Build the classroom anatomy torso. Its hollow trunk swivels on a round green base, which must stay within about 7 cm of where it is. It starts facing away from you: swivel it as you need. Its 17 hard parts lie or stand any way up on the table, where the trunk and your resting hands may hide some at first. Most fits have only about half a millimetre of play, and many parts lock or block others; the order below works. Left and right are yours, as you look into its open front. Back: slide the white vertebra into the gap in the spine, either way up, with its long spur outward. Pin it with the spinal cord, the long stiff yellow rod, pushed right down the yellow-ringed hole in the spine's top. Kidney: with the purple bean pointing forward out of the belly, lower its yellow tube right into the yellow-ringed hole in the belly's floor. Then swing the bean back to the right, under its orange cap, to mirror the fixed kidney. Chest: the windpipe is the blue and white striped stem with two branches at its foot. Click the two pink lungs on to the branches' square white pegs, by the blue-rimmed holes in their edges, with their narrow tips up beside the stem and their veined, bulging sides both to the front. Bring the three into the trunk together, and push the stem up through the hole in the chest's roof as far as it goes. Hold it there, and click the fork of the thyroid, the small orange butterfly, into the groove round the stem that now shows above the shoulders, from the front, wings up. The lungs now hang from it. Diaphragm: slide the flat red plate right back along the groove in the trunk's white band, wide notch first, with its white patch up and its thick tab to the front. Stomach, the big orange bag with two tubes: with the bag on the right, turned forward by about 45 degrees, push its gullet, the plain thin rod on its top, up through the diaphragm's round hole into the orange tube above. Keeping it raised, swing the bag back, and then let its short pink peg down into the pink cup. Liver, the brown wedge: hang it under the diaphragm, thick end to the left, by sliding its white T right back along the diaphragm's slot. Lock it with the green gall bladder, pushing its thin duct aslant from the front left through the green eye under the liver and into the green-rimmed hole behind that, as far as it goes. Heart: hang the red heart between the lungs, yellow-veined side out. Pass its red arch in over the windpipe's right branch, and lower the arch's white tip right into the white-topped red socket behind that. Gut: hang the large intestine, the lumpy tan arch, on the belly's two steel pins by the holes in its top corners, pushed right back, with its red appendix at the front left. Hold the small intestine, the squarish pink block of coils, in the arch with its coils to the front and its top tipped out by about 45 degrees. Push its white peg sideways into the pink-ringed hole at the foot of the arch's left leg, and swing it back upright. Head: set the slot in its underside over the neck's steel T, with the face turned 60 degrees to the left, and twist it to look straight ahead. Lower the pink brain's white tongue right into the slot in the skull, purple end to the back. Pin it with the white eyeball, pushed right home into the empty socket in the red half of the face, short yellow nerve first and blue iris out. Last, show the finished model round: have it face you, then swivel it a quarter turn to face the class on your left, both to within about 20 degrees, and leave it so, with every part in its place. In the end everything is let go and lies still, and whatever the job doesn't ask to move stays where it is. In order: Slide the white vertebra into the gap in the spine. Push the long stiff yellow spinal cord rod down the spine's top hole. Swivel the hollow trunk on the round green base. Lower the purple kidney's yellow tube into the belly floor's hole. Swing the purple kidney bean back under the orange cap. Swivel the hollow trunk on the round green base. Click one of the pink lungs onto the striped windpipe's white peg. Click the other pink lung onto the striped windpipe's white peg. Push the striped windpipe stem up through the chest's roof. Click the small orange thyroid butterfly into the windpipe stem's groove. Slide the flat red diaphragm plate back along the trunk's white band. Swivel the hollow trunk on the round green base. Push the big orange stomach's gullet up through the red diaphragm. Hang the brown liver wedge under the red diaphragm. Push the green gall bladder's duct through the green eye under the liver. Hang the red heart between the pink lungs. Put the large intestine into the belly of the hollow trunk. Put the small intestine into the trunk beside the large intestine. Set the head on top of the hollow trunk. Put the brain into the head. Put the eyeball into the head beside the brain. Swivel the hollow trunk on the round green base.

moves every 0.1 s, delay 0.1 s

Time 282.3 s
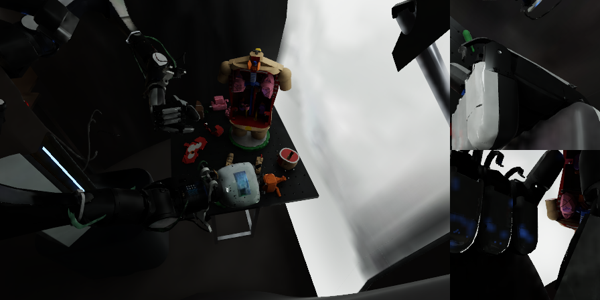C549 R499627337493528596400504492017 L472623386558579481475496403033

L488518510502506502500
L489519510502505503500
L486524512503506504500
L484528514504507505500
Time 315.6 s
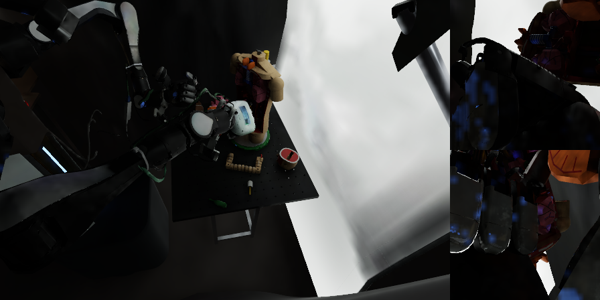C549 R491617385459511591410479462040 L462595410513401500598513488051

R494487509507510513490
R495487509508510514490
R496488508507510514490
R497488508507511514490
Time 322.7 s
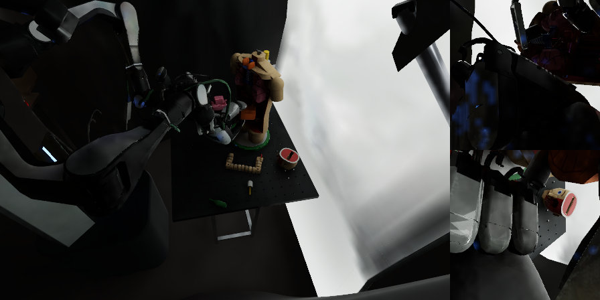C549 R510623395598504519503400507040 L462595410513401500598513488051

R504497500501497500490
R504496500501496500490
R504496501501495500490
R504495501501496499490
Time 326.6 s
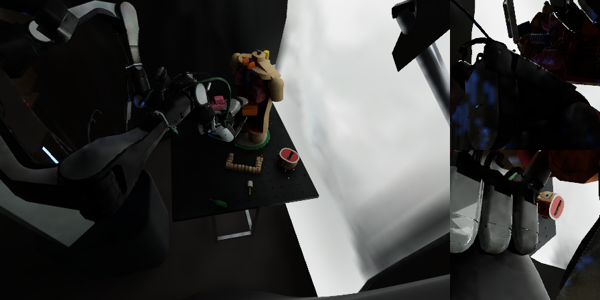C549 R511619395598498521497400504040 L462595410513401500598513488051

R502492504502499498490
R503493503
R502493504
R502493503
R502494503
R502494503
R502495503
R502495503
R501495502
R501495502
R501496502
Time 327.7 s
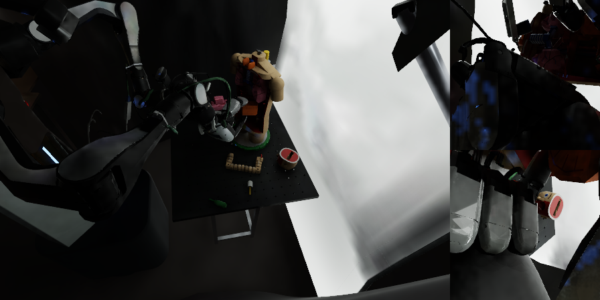C549 R511619395598498521497400504040 L462595410513401500598513488051

R501496502
R501497501
R501497501
R501497501
R501497502
R501498502
R500498501
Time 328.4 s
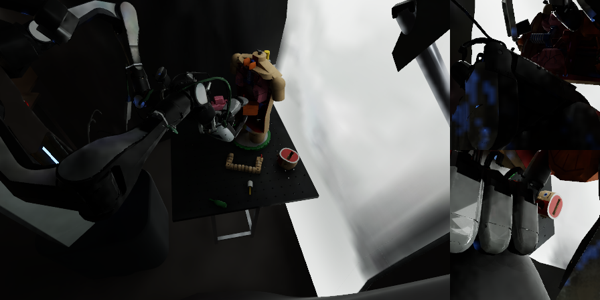C549 R511619395598498521497400504040 L462595410513401500598513488051

R500498501
R500498502
R500498502
R500498502
R501498502
R500499502
R500498502
R499500501500500501490
R499503501499500503490
R498505499498500504490
R497507498498500505490
R496507497498501504490
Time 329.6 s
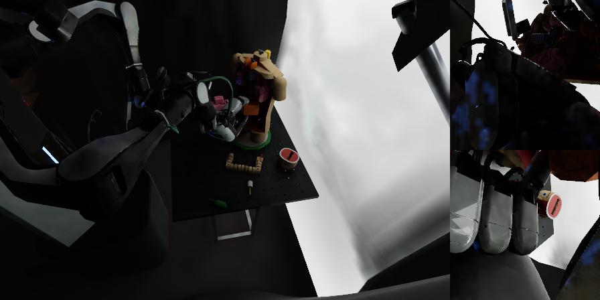C549 R512618395598499521498400505040 L462595410513401500598513488051

R495507496498501504490
R495508497498501504490
R496507498497501503490
R495507499497501503490
R496507500497501503490
R496507499497501503490
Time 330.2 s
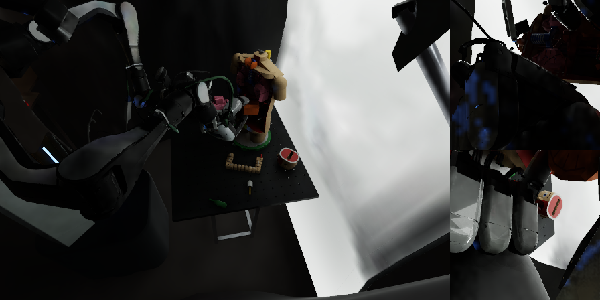C549 R512618395598499521498400504040 L462595410513401500598513488051

R497507499497500503490
R497507498497500503490
R498507498498500503490
R497507497498500503490
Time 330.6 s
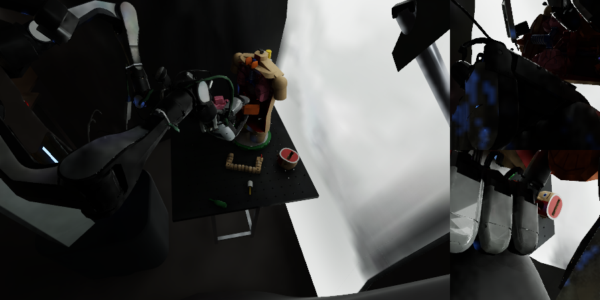C549 R512618395598500521499400504040 L462595410513401500598513488051

R496507497498500503490
R496507496498501503490
R497506495498501503490
R496507497
R495507498499501501490
R495507498
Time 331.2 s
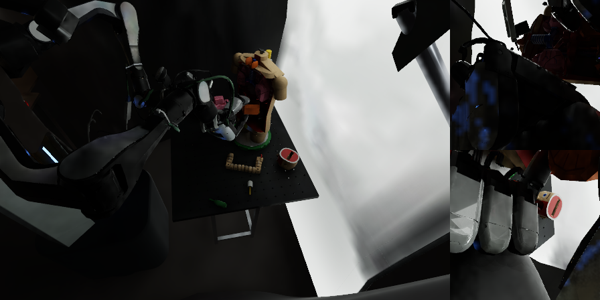C549 R512618395598500521499400504039 L462595410513401500598513488051

R495506499
R496506499
R496506499
R497506499
R497505499
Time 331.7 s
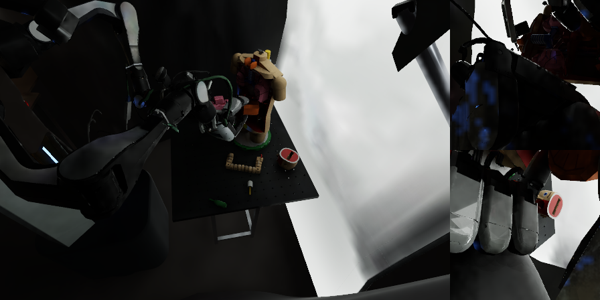C549 R512618395598499520498400504039 L462595410513401500598513488051

R498505498
R499505497
R499505497
R499504497
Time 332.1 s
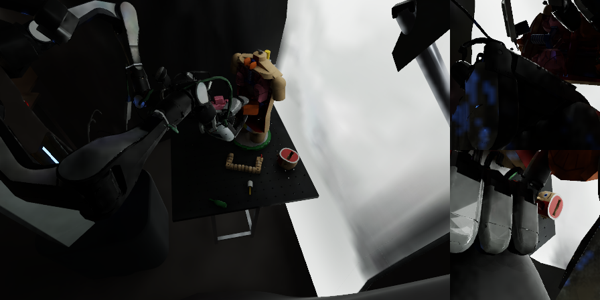C549 R512618395598499521498400503039 L462595410513401500598513488051

R499504497
R499504497
R499504497
R499504497
R499503498
R499503498
R499503498
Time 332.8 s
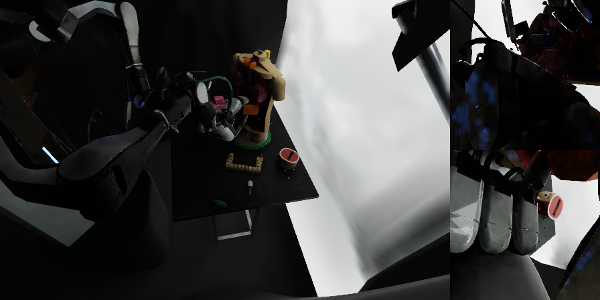C549 R512618395598499521498400503039 L462595410513401500598513488051

R500503498
R500503498
R500503498
R500503499
R500502498
R500502498
R500502499
R500502499
R499502499
R499502499
R500502499
R500502499
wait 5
R501501499500498500490
R502501499
R503501499500497500490
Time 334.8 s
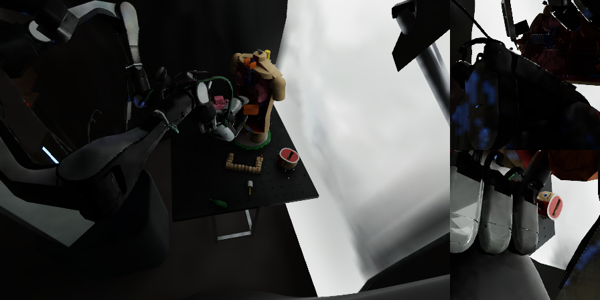C549 R512618395598499522498400504039 L462595410513401500598513488052

R503502499500497500490
R504502499500497500490
R504502499500497499490
R504502498500497499490
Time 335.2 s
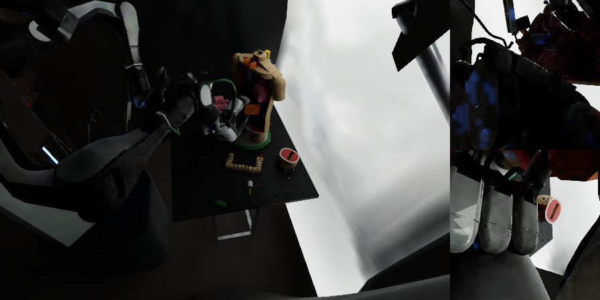C549 R513618395597499526498400503039 L462595410513401500598513488052

R504502498500497499490
R504501499
R502501499
R501500499
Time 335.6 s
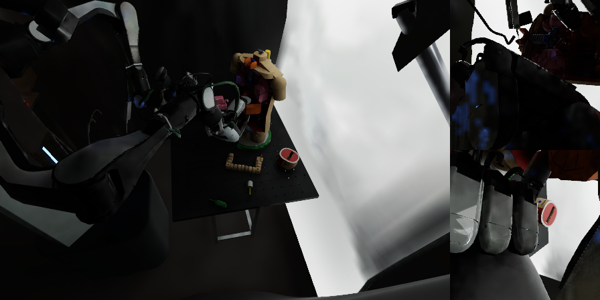C549 R514618395596497529496400503039 L462595410513401500598513488052

R501499500
hold
R501498499500500499490
R501497499
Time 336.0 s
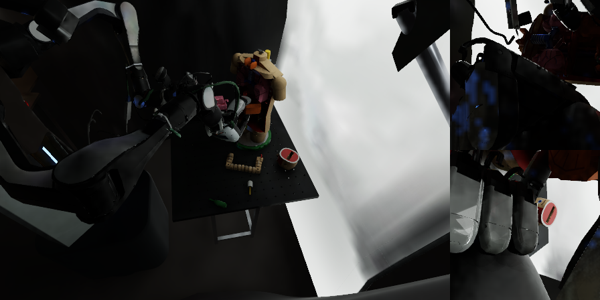C549 R514618395596498529497400503039 L462595410513401500598513488052

R501497499
R501497500
R501497500
R501497500
R501497500
R502497500
R502498500
R501498500
R501498501
R501498501
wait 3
R500498500501500500490
R500497500501499501490
R500496500501499502490
R500496499501499503490
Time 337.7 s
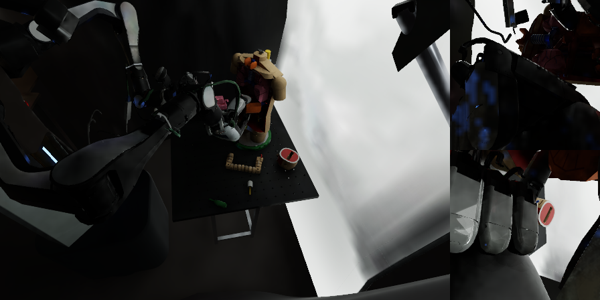C549 R514616395595497530496400502039 L462595410513401500598513488052

R499501498499499503490
R499500497498499502490
R499499498498498502490
R498498499498498502490
